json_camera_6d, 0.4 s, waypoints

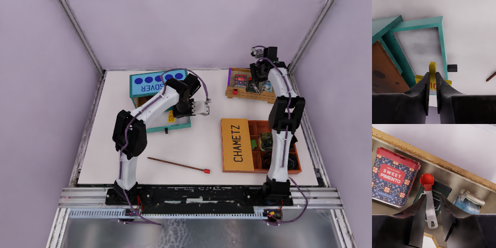R 377 -242 1119, -7 -15 99, 97 -25 4, 25. L -33 -41 974, 13 36 92, -1 93 -36, 10. Camera 954, -2 -49 -87
{"right": {"position": [0.377, -0.242, 1.119], "rotation": [-0.240, -0.957, -0.163, 0.968, -0.248, 0.036], "gripper": 0.025}, "left": {"position": [-0.033, -0.041, 0.974], "rotation": [0.991, -0.037, -0.128, -0.012, 0.932, -0.362], "gripper": 0.010}}

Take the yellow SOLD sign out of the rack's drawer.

{"right": {"position": [0.377, -0.242, 1.119], "rotation": [-0.240, -0.957, -0.163, 0.968, -0.248, 0.036], "gripper": 0.025}, "left": {"position": [0.096, 0.009, 1.007], "rotation": [0.981, -0.066, -0.180, -0.028, 0.879, -0.476], "gripper": 0.000}}
